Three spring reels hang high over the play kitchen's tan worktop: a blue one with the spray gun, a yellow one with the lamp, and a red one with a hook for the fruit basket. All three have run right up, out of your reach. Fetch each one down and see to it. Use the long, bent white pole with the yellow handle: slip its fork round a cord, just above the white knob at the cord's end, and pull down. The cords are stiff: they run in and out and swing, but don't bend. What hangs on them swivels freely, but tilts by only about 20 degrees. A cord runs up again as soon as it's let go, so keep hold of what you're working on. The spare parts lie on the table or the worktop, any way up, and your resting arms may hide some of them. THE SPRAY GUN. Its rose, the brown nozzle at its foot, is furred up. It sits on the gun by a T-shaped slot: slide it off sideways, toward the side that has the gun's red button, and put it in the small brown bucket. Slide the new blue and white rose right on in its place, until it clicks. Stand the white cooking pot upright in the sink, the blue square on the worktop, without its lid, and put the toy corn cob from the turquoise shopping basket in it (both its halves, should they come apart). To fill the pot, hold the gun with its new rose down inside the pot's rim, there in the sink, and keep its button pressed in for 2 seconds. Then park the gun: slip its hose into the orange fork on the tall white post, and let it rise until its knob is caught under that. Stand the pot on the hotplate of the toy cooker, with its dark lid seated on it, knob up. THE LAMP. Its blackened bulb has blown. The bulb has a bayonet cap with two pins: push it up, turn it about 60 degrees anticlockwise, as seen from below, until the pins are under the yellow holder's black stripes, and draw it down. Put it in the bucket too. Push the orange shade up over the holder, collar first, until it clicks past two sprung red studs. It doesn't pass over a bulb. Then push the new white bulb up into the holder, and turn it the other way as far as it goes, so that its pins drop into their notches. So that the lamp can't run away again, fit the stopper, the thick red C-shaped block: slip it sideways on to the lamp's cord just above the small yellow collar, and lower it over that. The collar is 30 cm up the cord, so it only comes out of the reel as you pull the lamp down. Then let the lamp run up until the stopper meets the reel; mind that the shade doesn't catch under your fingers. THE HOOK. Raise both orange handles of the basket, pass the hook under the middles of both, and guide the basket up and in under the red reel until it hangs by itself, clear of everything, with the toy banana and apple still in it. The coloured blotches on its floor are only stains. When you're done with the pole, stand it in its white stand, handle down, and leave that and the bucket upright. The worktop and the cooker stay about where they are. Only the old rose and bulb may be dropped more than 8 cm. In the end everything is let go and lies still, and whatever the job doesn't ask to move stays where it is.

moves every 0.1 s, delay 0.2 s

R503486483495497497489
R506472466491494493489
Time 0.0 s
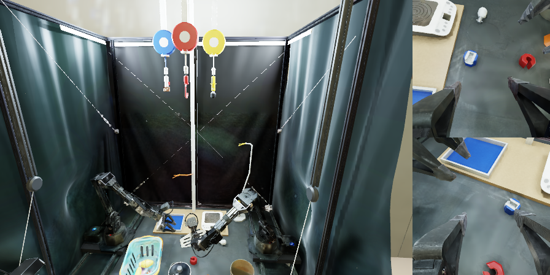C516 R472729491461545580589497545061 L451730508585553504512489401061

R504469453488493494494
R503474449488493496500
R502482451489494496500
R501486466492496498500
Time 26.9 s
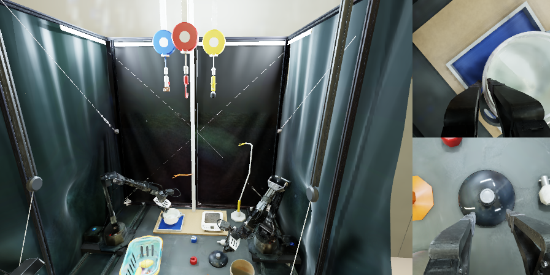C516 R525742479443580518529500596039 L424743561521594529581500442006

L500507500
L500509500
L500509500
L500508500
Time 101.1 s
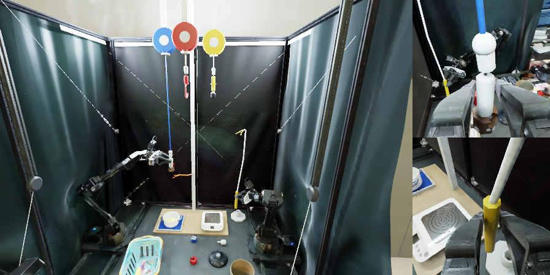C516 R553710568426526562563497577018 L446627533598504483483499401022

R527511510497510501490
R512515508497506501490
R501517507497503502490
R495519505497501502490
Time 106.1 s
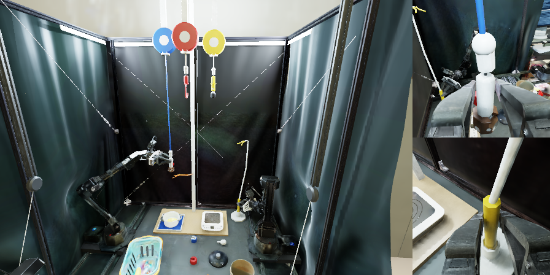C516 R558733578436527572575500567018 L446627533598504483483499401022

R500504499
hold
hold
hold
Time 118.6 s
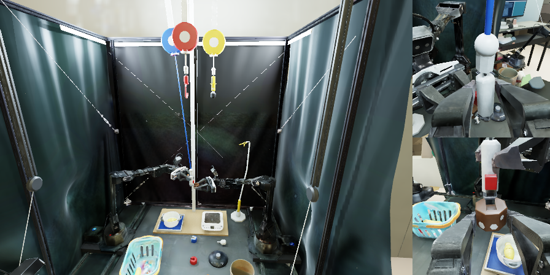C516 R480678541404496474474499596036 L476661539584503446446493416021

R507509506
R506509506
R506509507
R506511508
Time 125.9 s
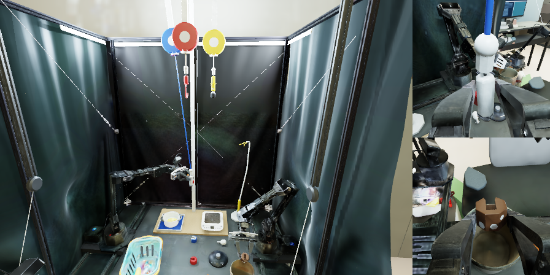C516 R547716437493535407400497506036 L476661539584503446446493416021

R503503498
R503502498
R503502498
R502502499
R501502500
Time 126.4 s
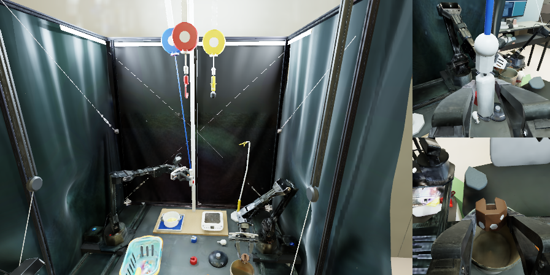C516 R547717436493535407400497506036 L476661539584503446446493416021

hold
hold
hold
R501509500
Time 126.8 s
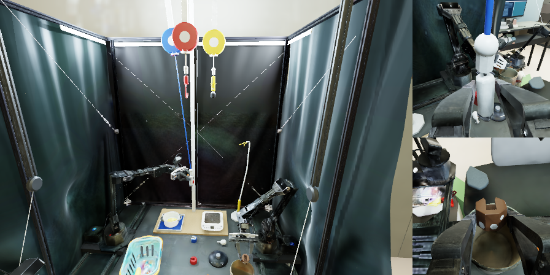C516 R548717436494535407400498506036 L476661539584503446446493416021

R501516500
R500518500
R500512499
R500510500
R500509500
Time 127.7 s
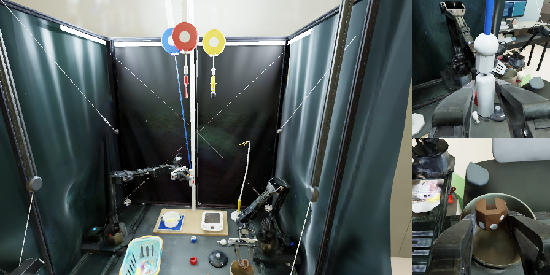C516 R548725436495535407400497505036 L476661539584503446446493416021

R500508500
R500505500
R500502500
R501500500500500500514
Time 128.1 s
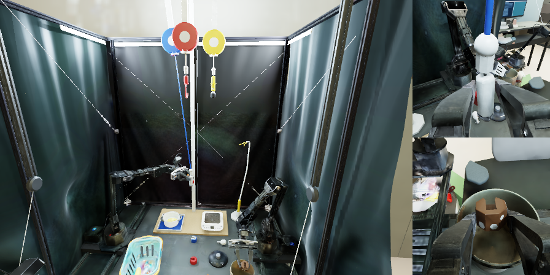C516 R548728436494535406400497505036 L476661539584503446446493416021

R501500500500500500514
R501501500500500500513
hold
hold
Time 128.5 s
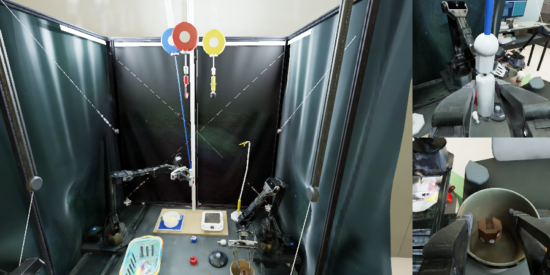C516 R548728436494535406400498505048 L476661539584503446446493416021

hold
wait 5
R500488500
R501477500
R499469500
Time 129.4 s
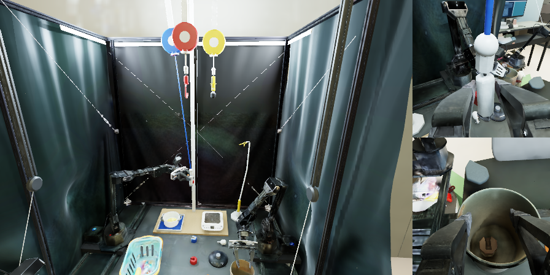C516 R548728436494535407400498505049 L476661539584503446446493416021

R498466500
R491461508500507502506
R485458517501516501506
R477469528501520501500
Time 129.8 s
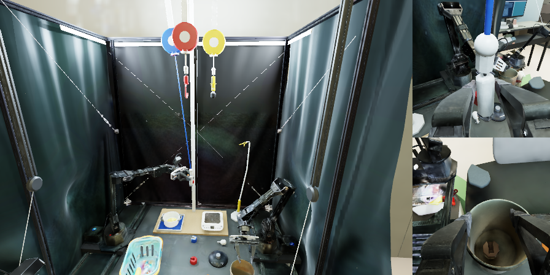C516 R549719436494535407400500506050 L476661539584503446446493416021

R473482535501520502500
R475490532501516501500
R475496532501516500500
R475500533501517499500
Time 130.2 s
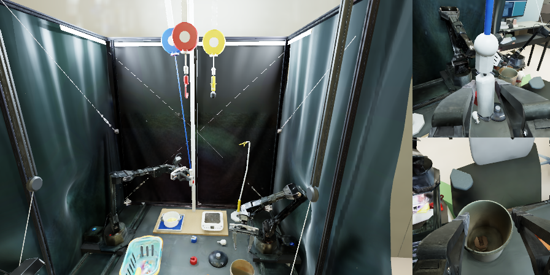C516 R543710445475536410404499526055 L476661539584503446446493416021

R476501532501516499500
R477504532501516499500
R476507534501517499500
R479508531501516499500
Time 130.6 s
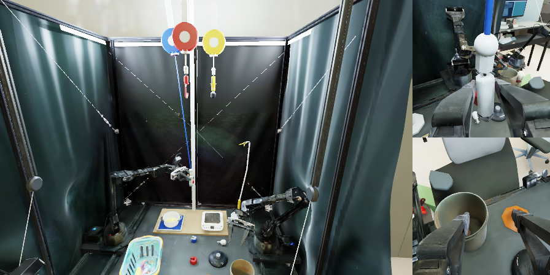C516 R536711456460538417410500543055 L476661539584503446446493416021

R478510532501517499500
R476512533501518499500
R478511531500516499500
R478512532501516499500
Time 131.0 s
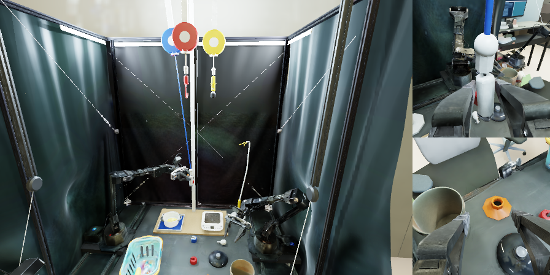C516 R530714466446539426419500559055 L476661539584503446446493416021

R477514533501518499500
R479513530500517499500
R478513531500517499500
R476515534500518499500
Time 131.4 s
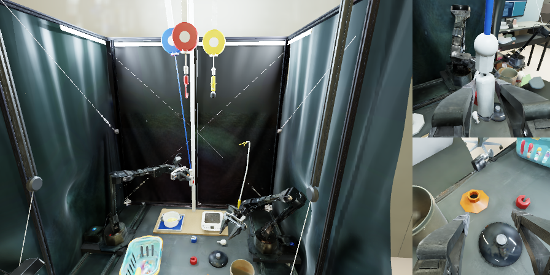C516 R523718477433541437431500573055 L476661539584503446446493416021

R478514531500517499500
R478515531501517499500
R477517532501518498500
R480516529501516498500
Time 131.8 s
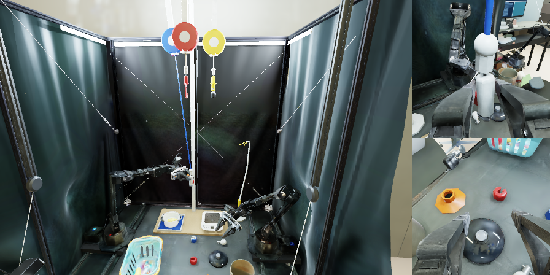C516 R516724487424542451446500584055 L476661539584503446446493416021

R480517527500516499500
R478519528500517499500
R480517525500516499500
R479519524500516499500
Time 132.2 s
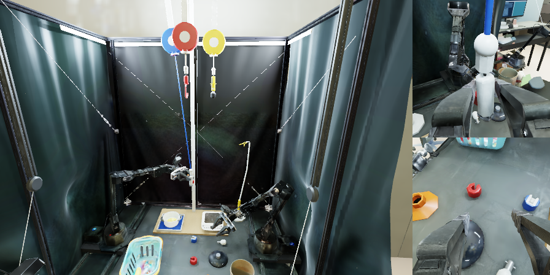C516 R509730497416543467463499593055 L476661539584503446446493416021

R477521527500517499500
R480518522500515499500
R479516521500515499500
R478515519500514500500
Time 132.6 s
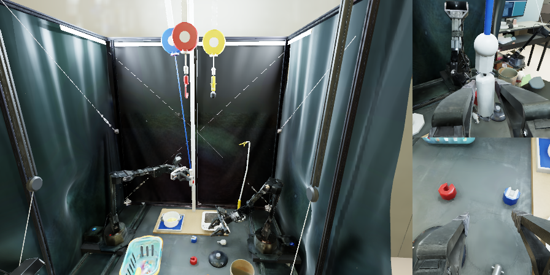C516 R503737505412545483481498598055 L476661539584503446446493416021

R479513518500513500500
R485507513500509501500
R486505509500507501500
R486504507501507502500
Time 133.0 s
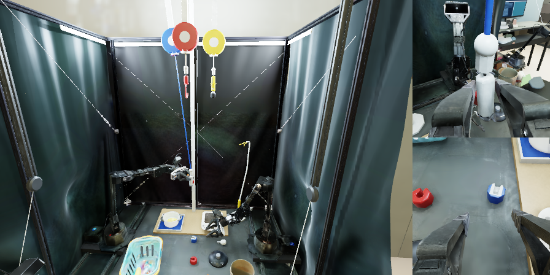C516 R498744511412547497496498600055 L476661539584503446446493416021

R487504506501506502500
R488502504500505502500
R489501506500505502500
R489501504501504502500
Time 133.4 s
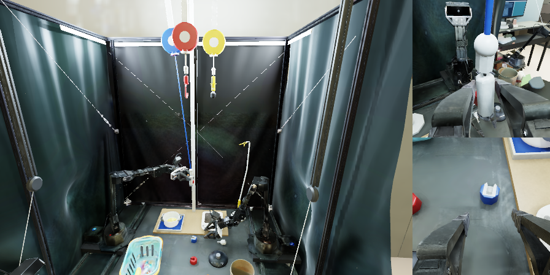C516 R495747513412547504503498600055 L476661539584503446446493416021

R489500503501503502500
R489500504500503502500
R491498503500502502500
R493496502
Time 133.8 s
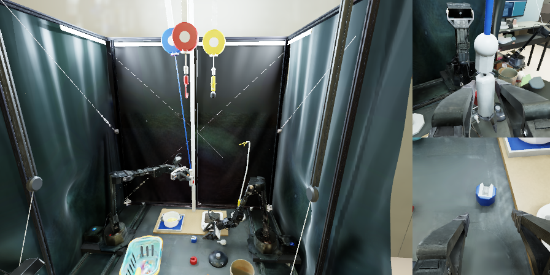C516 R493750514412547508508498600055 L476661539584503446446493416021

R494494501
R494494501
R495494501
R495494501
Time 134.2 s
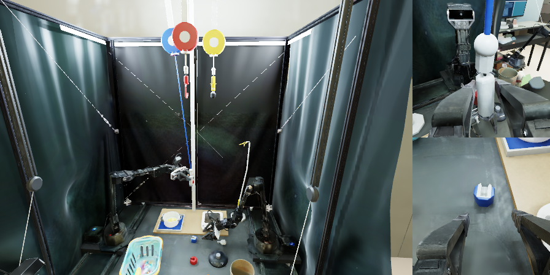C516 R492751515413548510510498599055 L476661539584503446446493416021

R496495500
R498497500
R498497501
R499497500
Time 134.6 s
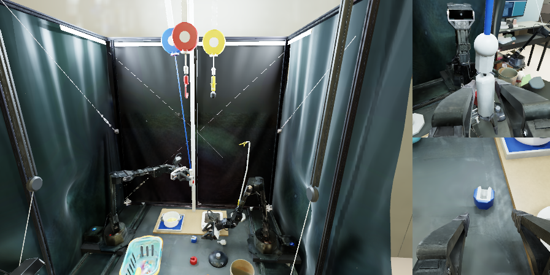C516 R491750515412547510510498599055 L476661539584503446446493416021

R499498501
hold
hold
hold
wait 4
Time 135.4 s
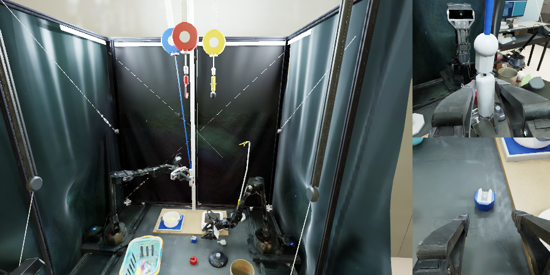C516 R491749515412546509509498600055 L476661539584503446446493416021

R494503498500507500500
R489506495500514500500
R484512490500515500500
R482517492499515500500
R484519499499510500500
R487519502500506499500
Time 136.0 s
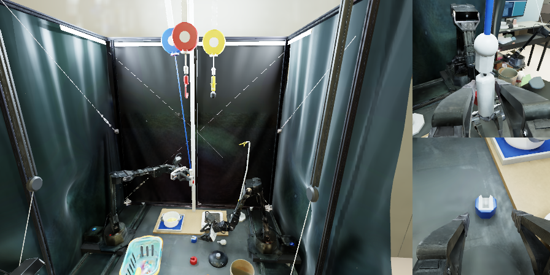C516 R486750514413544522523497597055 L476661539584503446446493416021

R489517503
R491515502
R493512500
R495510500
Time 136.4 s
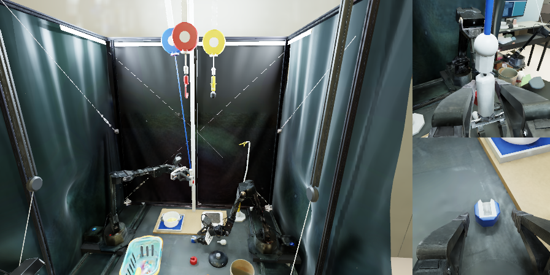C516 R481756515415544529531497595055 L476661539584503446446493416021

R496510500
R495509499
R496509501
R496509500
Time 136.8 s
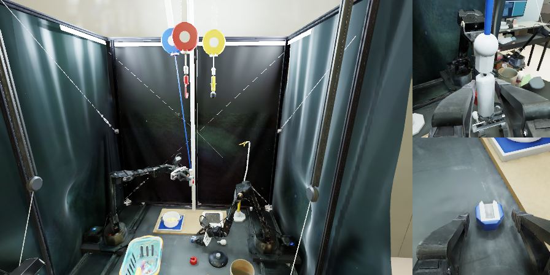C516 R479758515415544529530497595055 L476661539584503446446493416021

R498507500
R500505501
R501503501499500500460
R502504501499500500460
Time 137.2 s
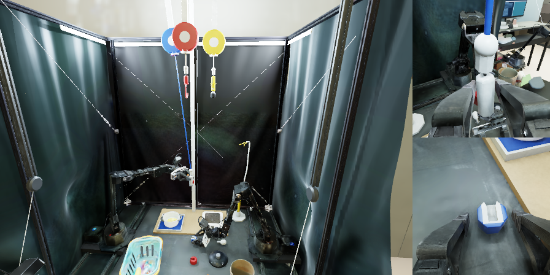C516 R477760515415544528530496595055 L476661539584503446446493416021

R502504501499501500460
R502504501500501499465
R503504500500500499465
R502504499500500499465
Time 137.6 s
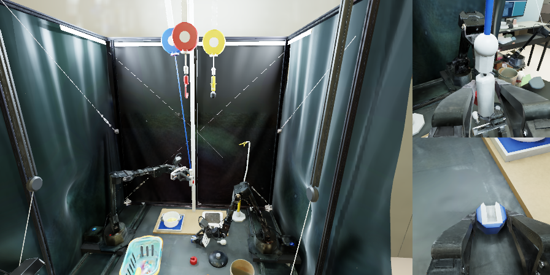C516 R477760515415544528530497595036 L476661539584503446446493416021

R502504500
R503504499
R502503500
R502504499
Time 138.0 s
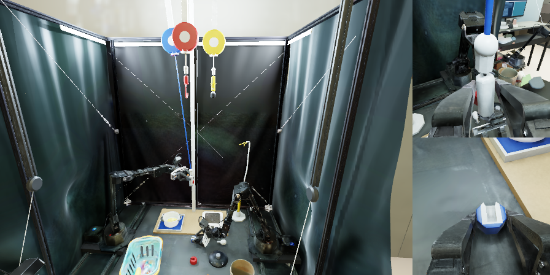C516 R477760516414543528530497595036 L476661539584503446446493416021

R502504499
R501502500
R501502500
R501502499
R502503500
R502495499 L502505486500505500490
R502487499 L503510471501510500490
R501479500 L503514459501514500490
R499479500 L504514466500511501490
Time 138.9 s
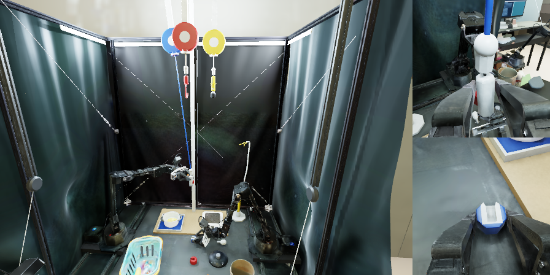C516 R477760516415544528530497595036 L475661538583503445445494417021

R499476499 L503518467499511501490
R499474500 L502522466499512501490
R499470500 L502524461499514500490
R499476500 L502519469499511501490
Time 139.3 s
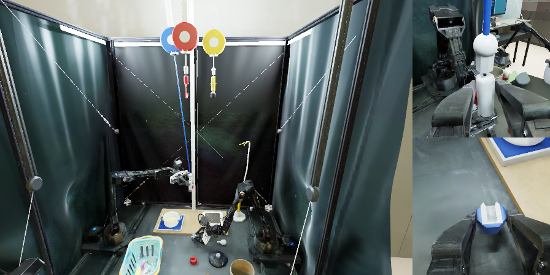C516 R478755515416546528530497595036 L475665526575503434434495425021

R498472500500502502490 L500523471499511501490
R497466501501505502490 L497529472500512501490
R495460499500507502490 L495534468500514501490
R493467496500505503490 L497527474499511501490
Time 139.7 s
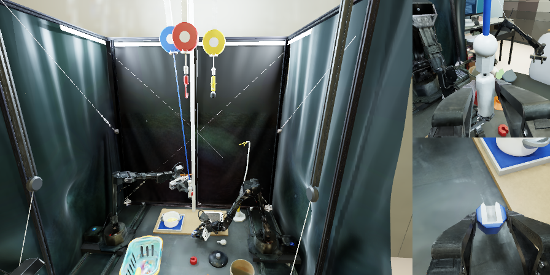C516 R478748516417546531533496594036 L475671517566503425425495434021

R492468497499505503490 L493530483499511501490
R491467499499505503490 L488536491499512501490
R489462499499506504490 L484543493500514501490
R491470498499504504490 L489532495500510502490
